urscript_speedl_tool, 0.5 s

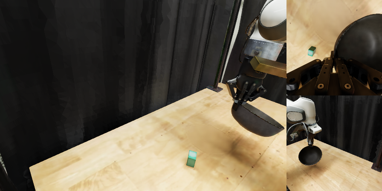R 333 299 504, -16 98 -11, 99 15 -7, 5. Camera 484, 2 47 88, 100 -5 0

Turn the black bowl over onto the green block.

speedl(in_tool([-0.001, 0.000, 0.002, -0.01, 0.00, 0.00]), a=5)
rq_move(255)
